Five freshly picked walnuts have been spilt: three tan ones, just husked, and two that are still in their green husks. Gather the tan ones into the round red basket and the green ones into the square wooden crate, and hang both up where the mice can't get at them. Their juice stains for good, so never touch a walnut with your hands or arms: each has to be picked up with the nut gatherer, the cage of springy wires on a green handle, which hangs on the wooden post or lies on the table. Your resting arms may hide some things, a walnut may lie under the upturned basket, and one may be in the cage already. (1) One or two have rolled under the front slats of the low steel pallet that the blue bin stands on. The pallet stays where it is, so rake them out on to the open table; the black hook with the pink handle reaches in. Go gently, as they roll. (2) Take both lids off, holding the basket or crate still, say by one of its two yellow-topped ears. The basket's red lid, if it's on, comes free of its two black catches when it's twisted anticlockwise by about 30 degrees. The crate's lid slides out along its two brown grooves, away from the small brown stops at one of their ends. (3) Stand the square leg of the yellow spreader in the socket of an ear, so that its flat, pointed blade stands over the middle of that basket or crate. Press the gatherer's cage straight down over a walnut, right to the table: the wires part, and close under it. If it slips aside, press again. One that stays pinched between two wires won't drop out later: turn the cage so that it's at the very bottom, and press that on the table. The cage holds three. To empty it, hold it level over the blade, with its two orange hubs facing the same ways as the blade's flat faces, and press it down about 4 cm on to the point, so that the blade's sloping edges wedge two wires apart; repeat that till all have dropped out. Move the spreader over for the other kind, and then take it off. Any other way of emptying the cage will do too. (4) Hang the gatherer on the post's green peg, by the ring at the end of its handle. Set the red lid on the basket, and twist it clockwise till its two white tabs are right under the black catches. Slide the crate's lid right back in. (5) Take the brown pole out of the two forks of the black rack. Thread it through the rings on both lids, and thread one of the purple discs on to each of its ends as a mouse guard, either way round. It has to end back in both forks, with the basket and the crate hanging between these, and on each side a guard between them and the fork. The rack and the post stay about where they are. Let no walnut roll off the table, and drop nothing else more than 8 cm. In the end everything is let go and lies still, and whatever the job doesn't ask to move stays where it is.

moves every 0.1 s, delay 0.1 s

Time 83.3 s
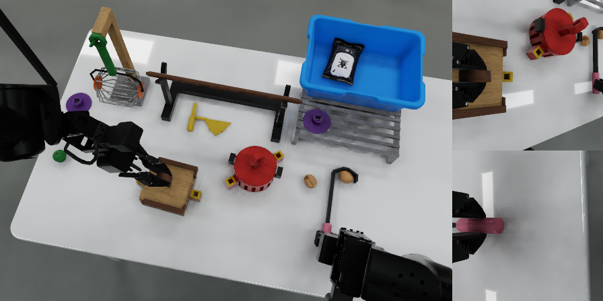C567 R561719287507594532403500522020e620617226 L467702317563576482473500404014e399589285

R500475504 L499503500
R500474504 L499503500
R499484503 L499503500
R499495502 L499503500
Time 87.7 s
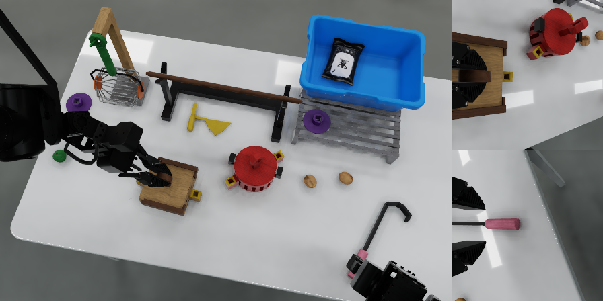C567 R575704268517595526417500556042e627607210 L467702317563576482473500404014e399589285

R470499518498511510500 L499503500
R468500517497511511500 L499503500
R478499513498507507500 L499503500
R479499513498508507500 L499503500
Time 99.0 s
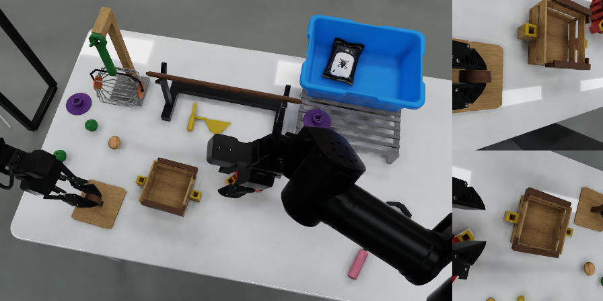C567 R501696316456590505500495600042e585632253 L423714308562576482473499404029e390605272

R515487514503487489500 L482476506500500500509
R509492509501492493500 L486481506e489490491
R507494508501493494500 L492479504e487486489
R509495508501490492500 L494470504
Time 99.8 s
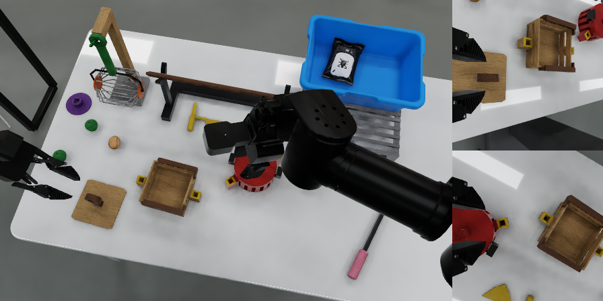C567 R512692323480598499469495595042e584618265 L415698311562576482473500404037e383596267

R508498508502494494500
R509500507501491492500
R509498509501491492500
R505498506501495496500
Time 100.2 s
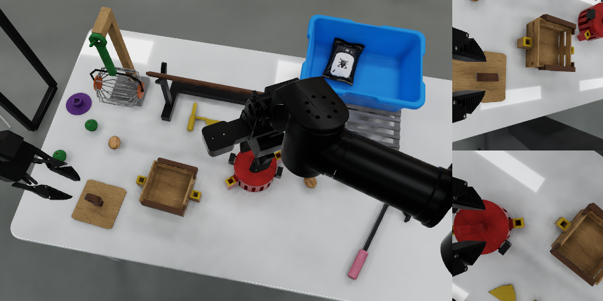C567 R516691326490599499459497591042e582614268 L415699311562576482473499404037e383596267

R504499504501496497500
R505499504501495496500
R505498505501495496500
R505498506501495496500
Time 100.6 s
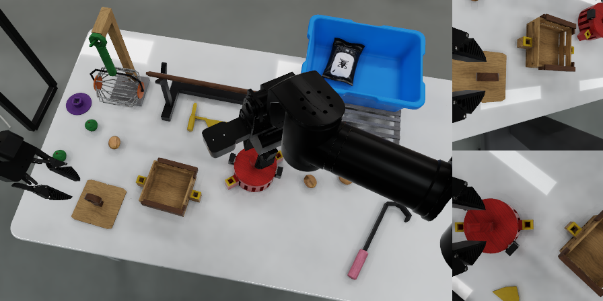C567 R518691328495600499453498588042e581611270 L415699311562576482473499404037e383596267

R505499505501495495500
R503499504501496496500
R500498502
R499498501
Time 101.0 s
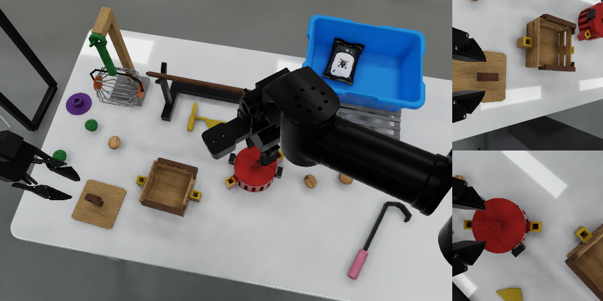C567 R520691329500600500449500586042e579610271 L415699311562576482473499404037e383596267

R499499501
hold
R498499500
R498499500
hold
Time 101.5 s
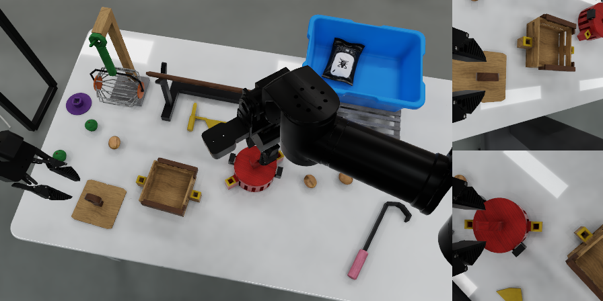C567 R520691329500600500449500586042e579610271 L415699311562576482473499404037e383596267

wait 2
R500508500 L507498500502506500507
R501516501 L513495500503512499507
R502522499 L520492504504516498506
R501522499 L518493504505518499500
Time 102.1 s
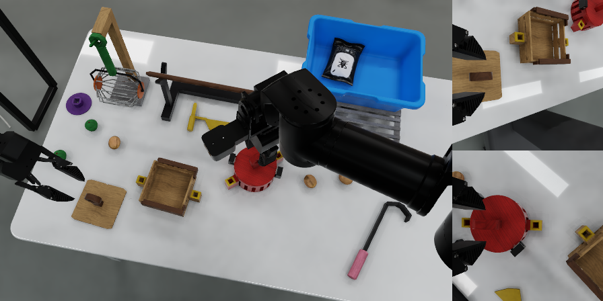C567 R520696330500600501449499586042e578612270 L420697310560576475459502409043e386597270

R501522499 L519493504505519498500
R501522499 L520492504504519498500
R502514499499501500464 L519493503505518499500
R501505499499500500464 L519493503505518498500
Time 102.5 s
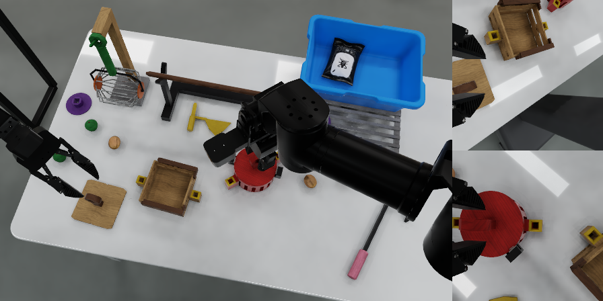C567 R520703330500600500449500586034e576614270 L427695310552577464435508424044e393599278

R500501500499500500473 L521492505506518497500
R499500499500500500491 L520495504506519498500
R499500499500500501493 L520494505506518497500
R500500499500500501493 L522495505507517496500e517508510
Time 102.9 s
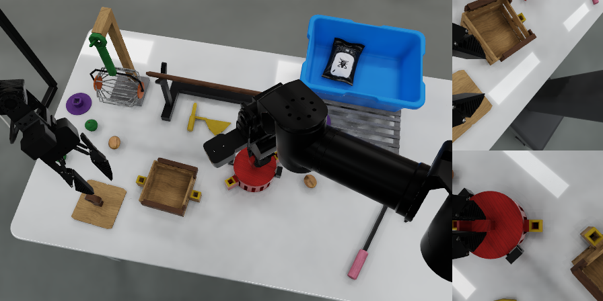C567 R520703329500600500448500586014e576615270 L435692311544579457418516446044e400600283

R502500500500501500493 L521498504507517496500e515508508
L523497504507517495500
L524498505508517494500
L522498505508516494500
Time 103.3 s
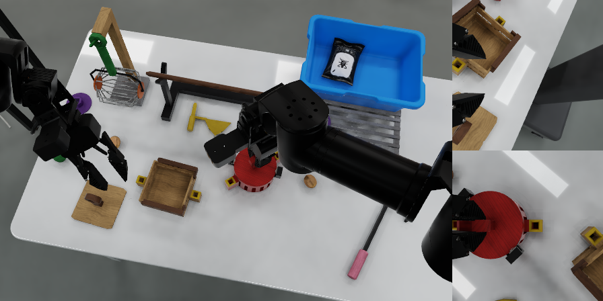C567 R520703330500600500449500586014e576615270 L443692311536581454408525471044e407603288

L523498504508516494500
L524497504508516493500
L527497503509516492500
L528498503509515492500
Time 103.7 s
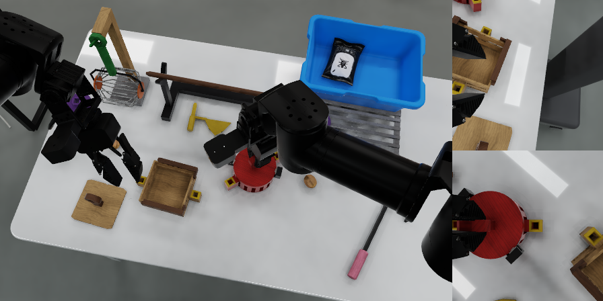C567 R520703329500600500449500586014e576615270 L450692313530585456406533498044e412604290

L528498503509515492500
L528499502510516493500
L529500501511515492500
L528501501511515492500e493497498
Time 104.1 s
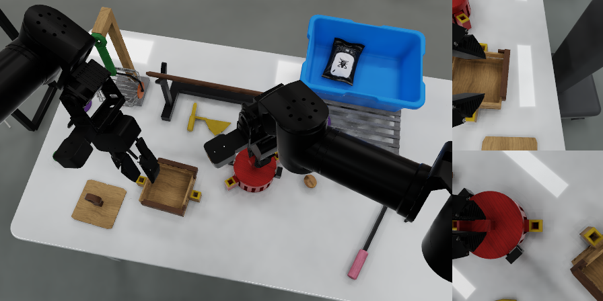C567 R520703329500600500449500586014e576615270 L459693314528588463411539524044e412606289

L526502501511514493500e492493498
L525501501512515494500
L524503500512514494500
L526504499513514493500
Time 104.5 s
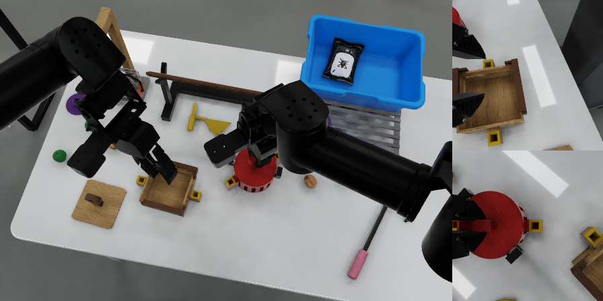C567 R520703329500600500449500586014e576615270 L468695316529592473422539548044e409605288

L526506499513513493500e490498495
L526507498514512494500e490498495
L525508499515511496500
L526510498515510495500
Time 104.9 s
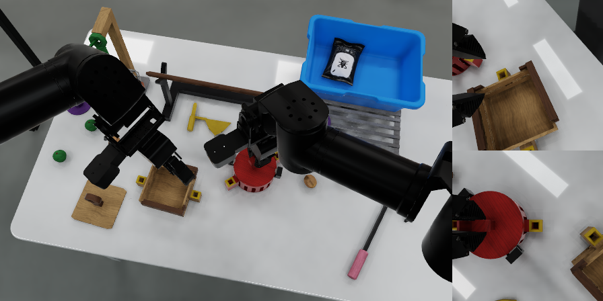C567 R520703329500600500449500586014e576615270 L479698317533594488434532568044e406607285

L527512498516509495500
L527513497516508495500
L526513496515507496500
L520512495512505497500
